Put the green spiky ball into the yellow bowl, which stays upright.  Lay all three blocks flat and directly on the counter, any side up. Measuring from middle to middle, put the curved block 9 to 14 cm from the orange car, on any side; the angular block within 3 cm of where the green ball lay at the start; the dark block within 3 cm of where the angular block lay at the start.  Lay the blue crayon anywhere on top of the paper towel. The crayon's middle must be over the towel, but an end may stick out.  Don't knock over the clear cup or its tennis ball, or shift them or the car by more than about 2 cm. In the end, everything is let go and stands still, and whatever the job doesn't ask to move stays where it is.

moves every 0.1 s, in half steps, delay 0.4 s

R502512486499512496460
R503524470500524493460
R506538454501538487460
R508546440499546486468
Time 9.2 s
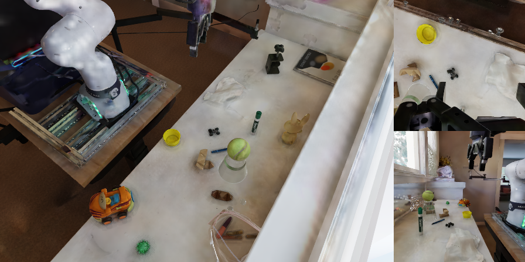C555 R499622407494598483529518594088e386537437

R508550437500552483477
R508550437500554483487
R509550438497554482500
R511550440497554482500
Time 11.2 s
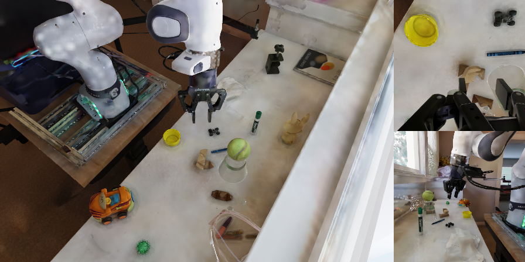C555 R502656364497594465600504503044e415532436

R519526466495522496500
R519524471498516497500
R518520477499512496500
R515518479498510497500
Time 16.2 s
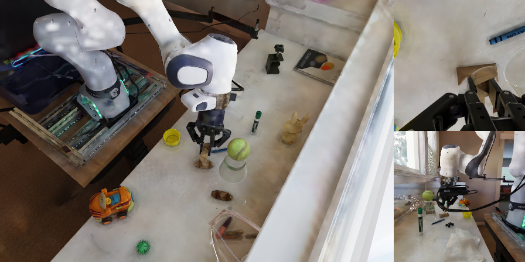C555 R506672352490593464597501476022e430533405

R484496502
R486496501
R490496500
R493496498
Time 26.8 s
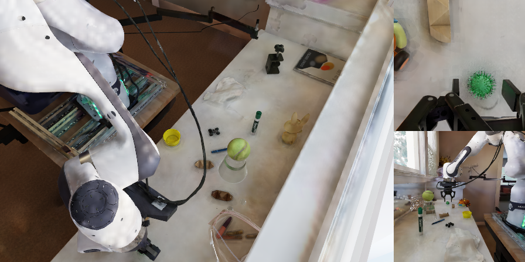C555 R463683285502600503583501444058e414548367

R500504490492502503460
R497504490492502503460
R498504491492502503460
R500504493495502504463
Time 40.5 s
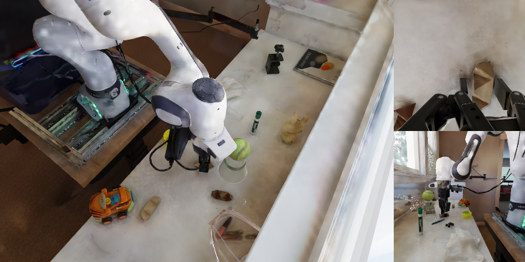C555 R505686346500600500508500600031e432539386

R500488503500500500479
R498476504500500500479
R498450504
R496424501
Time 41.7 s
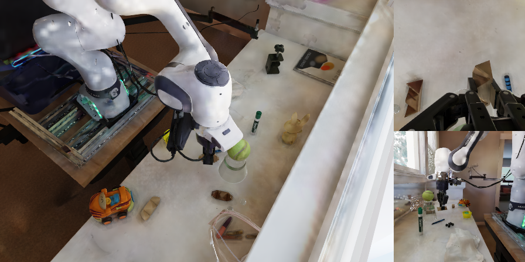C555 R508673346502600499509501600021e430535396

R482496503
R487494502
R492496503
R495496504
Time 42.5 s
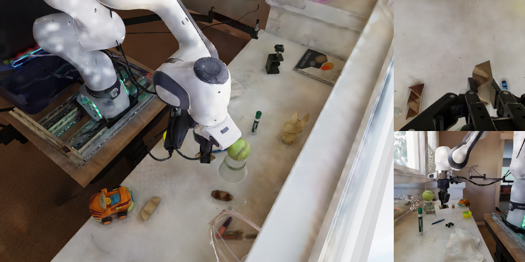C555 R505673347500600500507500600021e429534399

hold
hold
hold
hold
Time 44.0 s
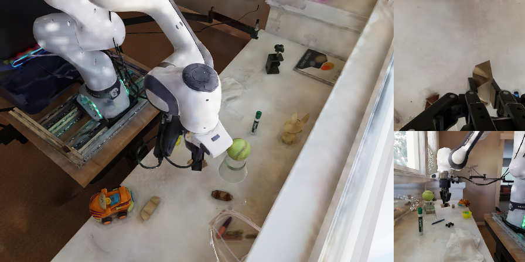C555 R497672338499600500508500600021e428534398

R461504417
R459506414
R459508414
R458508412
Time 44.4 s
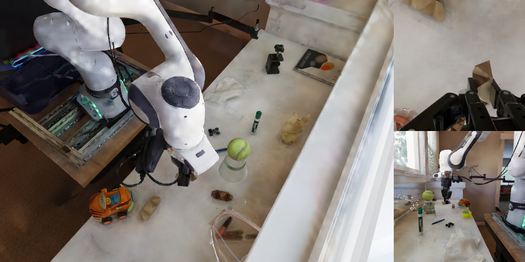C555 R488671325500600499508501600021e425534395

R458508412
R458508412
R459508411
R458510409
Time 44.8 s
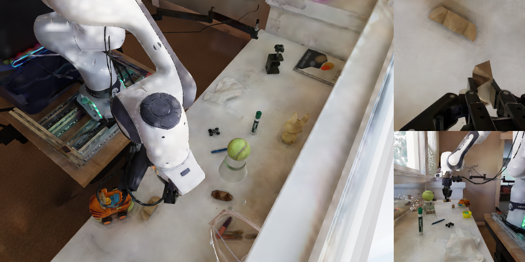C555 R482670315500600499508501600021e424535391

R456510410
R455514409
R455516409
R459534414
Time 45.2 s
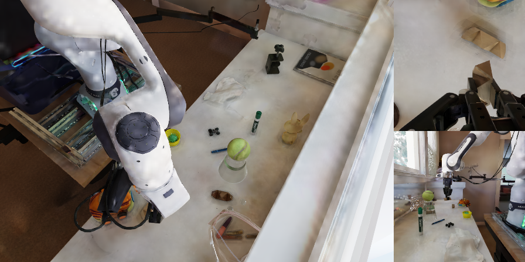C555 R474670304500600499508501600021e421537386

R466548423
R477550442
R489558458
R496558468
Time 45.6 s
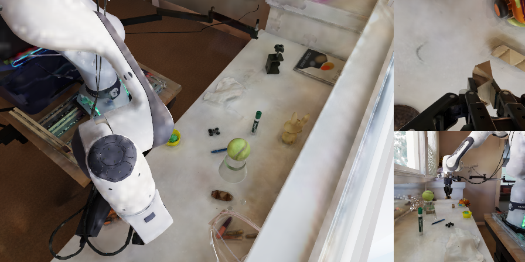C555 R467670292501600499508501600021e419540380

R500554473
R501546474
R504542475
R505538476
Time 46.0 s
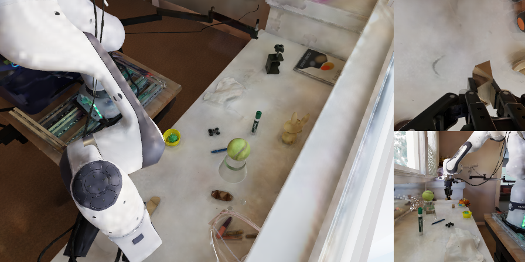C555 R463676287500600501508499600021e418543374

R506536478
R506534481
R506534481
R507534482
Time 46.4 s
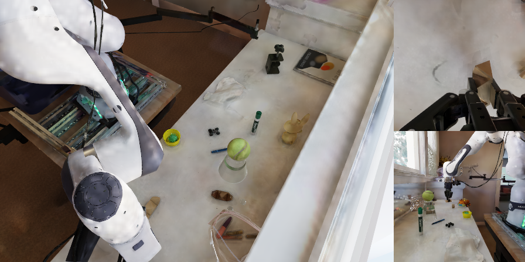C555 R462680286500600502507498600021e417546370

R507530482
R507524482
R507520482
R506516481
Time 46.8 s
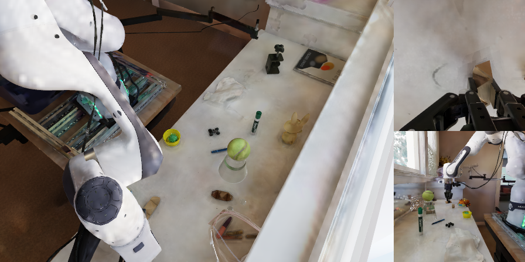C555 R462683286501600502506498600021e417547369

R507516482
R507518482
R507516485497502500523
R506512491497502500523
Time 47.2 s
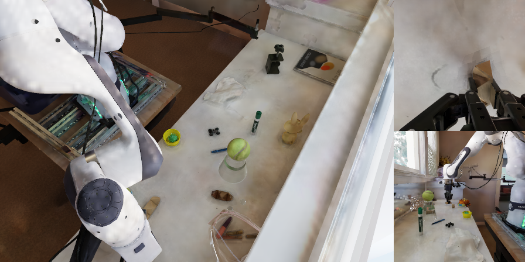C555 R462684286501600502506498600021e417548368

R502506493500502500523e509504496
R500502497500502500516
R500498500500500500507
R502496503
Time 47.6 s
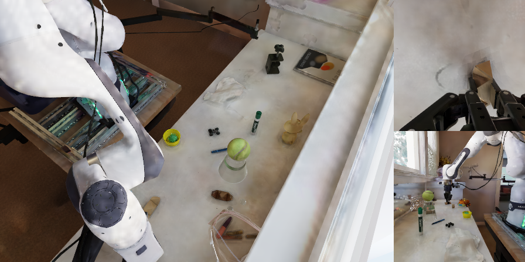C555 R463686284500600500507500600032e418549367

R501496504
R501496504
R500496503
R498496504
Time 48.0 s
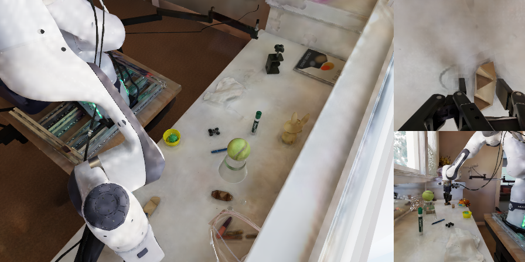C555 R463686283499600500507500600044e419549366

R498496504
R497496502
R497496502
R497496502
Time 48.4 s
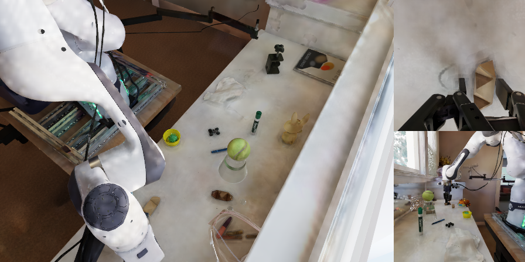C555 R463686284500600500508500600044e419549366

R498496504
R498498504
R499500506
R499500506
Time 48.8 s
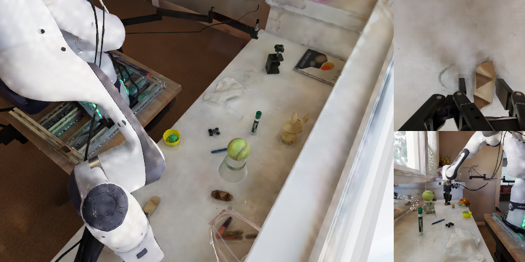C555 R463686283500600500508500600044e419549366

R499502506
R498500504
R498500504
hold
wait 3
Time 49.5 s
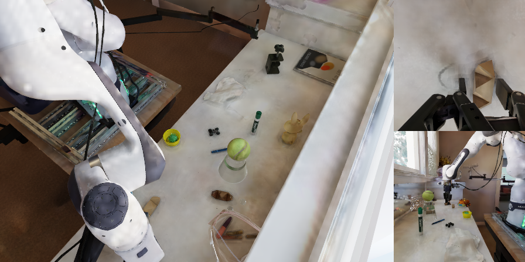C555 R463686284500600500507500600044e419549366

hold
R499484498
R499468498
R509432506499502498500
R517400517
R534404537502502496500
R549418553502502493500
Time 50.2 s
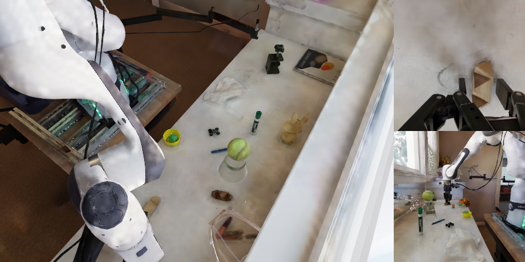C555 R463685284500600499508500600044e419548368

R557452564501504492500
R560478568503504490500
R561494567503506490500
R567500560499510488500
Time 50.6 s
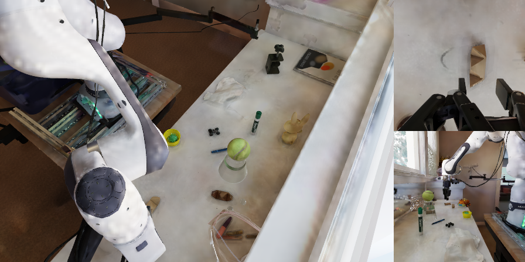C555 R469672285504600498510502600044e420543374

R570500558499510488500
R573498558497510490500
R573496558497510490500
R574494557496510488500
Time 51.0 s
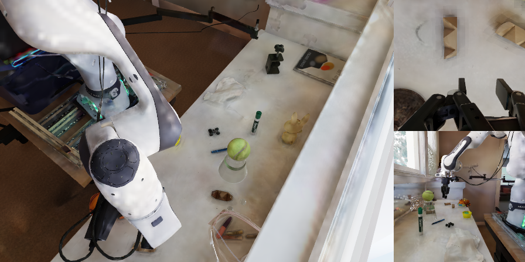C555 R480669296510600499512500599044e422539381

R574492557496510488500
R574492557496512488500
R574492557496512488500
R572492557497510490500
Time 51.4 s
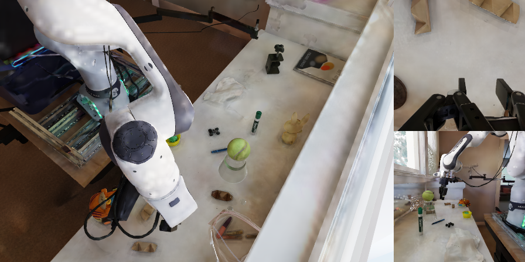C555 R491669305516599498515500599044e424538385

R552494541498508491500
R547496533497508492500
R542498526498508494500
R542500526498506494500
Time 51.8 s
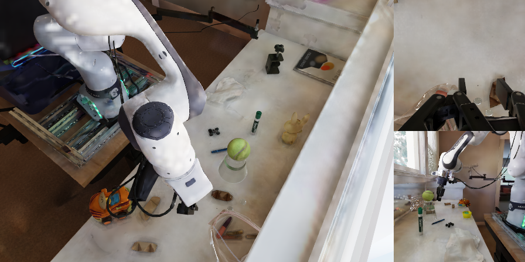C555 R501669313521598496519500598044e425537387

R541500525500506493500
R536506518500506493500
R531510512499504496500
R528514507
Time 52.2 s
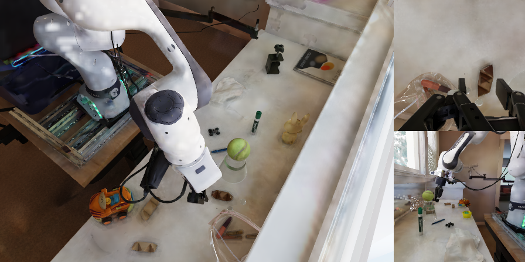C555 R506669318524597495521500598044e427537389

R529516506
R527518503
R527522500500502497500
R523520498
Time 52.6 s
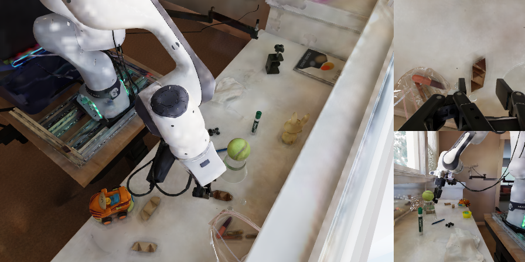C555 R509669321525596494522501597044e428537389

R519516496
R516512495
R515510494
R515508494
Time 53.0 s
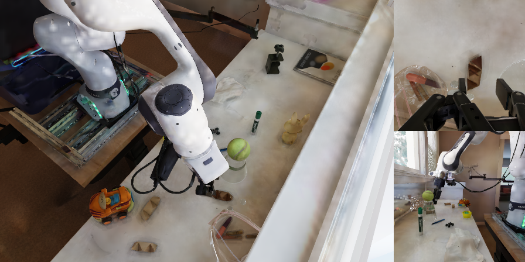C555 R511671322526596493523501597044e428537388

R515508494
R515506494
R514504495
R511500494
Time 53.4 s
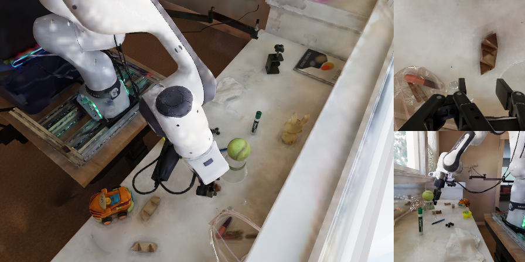C555 R512672322526596493523501597044e428538387

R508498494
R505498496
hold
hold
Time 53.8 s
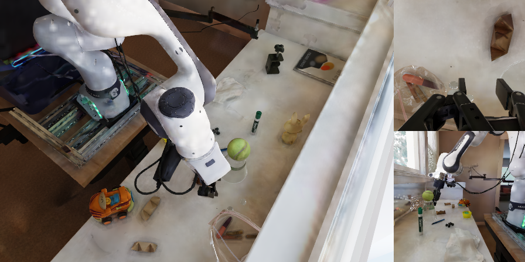C555 R513673322527596493523500597044e429538386

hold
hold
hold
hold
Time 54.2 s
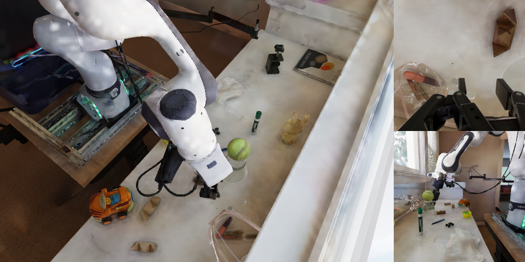C555 R514673321527596494523500597044e429538386

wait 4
R482500516
R465502531
R447502546
R433500557
R432512555
R435526550493498500500
R455542533493498500500
R474552519494498499500
R491548504
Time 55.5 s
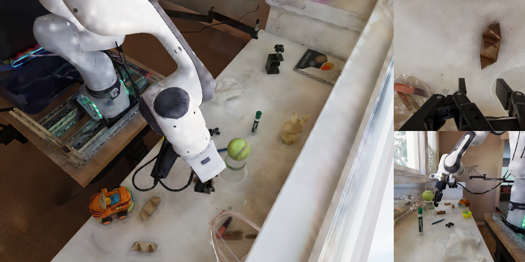C555 R509674328527596496524497597044e428537388

R500546497
R506538495
R509530496
R509518496
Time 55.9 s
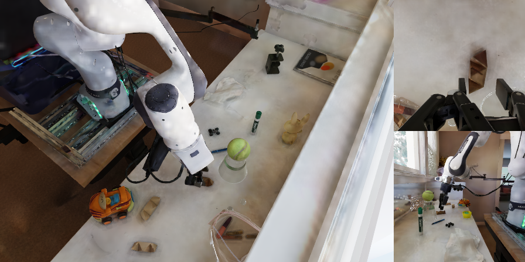C555 R504680332526596495522499597044e428537389

R510510493
R508502491
R508500491
R507500492498502497460
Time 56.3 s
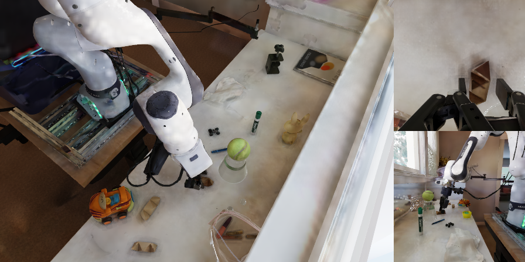C555 R503685333526597495522499597044e429539385

R507502492498502497460
R505502494498500497460
R505502496499500498468
R502502499500500500477
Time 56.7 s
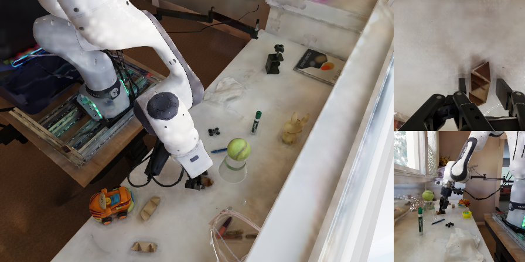C555 R504685332526596495522499597041e429539384

R500502500500500500479
R496490501500500500479
R494478502500500500479
R485452503
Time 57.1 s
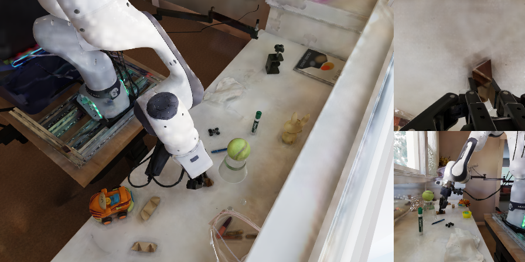C555 R505685332527596494523500597020e429540384

R479428505
R470418507
R463418510499498506490
R462440513498496507490
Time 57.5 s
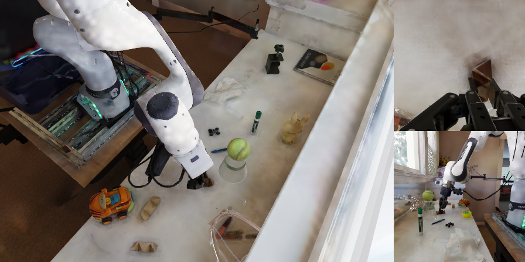C555 R505684332528596494523500597020e429539385

R466462515498496507490
R470482517499496506490
R470494517501498504490
R472498516
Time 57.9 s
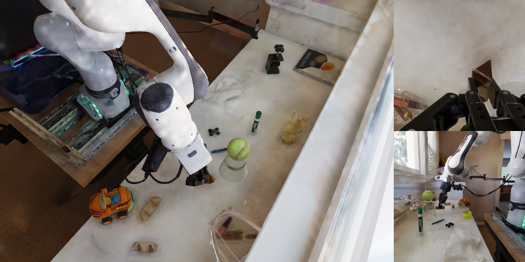C555 R505674330529595494524499597020e427536392

R475498513
R478496511
R486494508
R494494505
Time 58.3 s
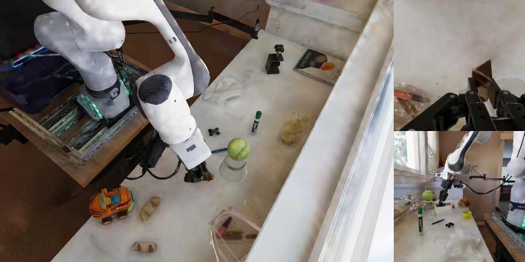C555 R503673331529595493524500597020e427534397

R498496501
hold
hold
R503502498
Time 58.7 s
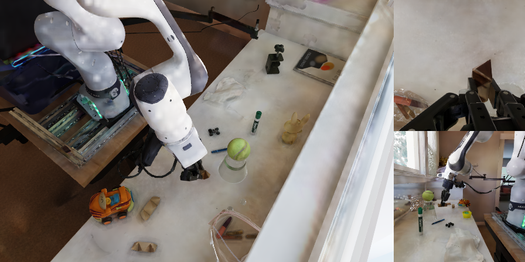C555 R501672333527596494523500597020e427533399

R504502499
R504502499
R504502499
R504502499
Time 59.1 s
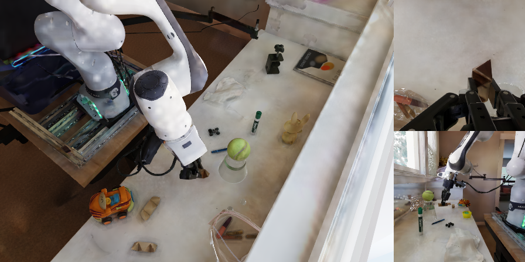C555 R500672333527596493523501597020e427533401

R504502499
R504502499
R506500518
R506498538
R509502560
R507506574
R505520568495498504490
R504530552492498503490
R501530532492500503490
R505534516494500502490
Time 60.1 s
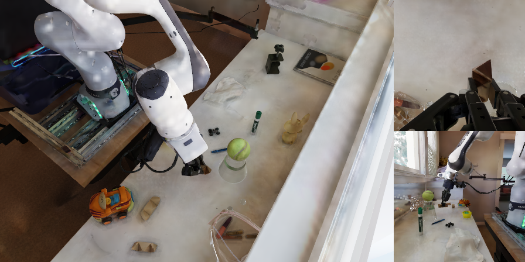C555 R503673339529596497524496597020e428533402

R509536506
R513536501
R510528500
R512526499
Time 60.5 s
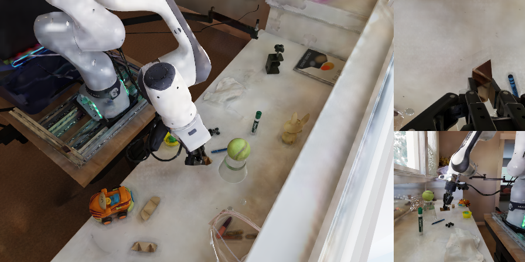C555 R503677346527596495522499598020e428533402

R512522499
R514520499
R514520499
R516518498
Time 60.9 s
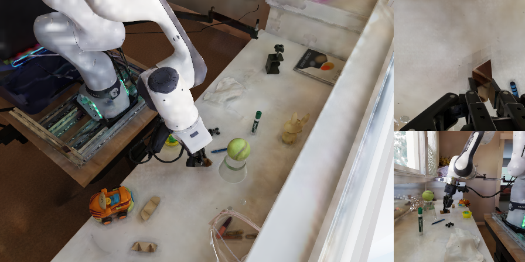C555 R504681347526596495522499598020e429535396

R515514497
R515508497
R515504497
R514500495
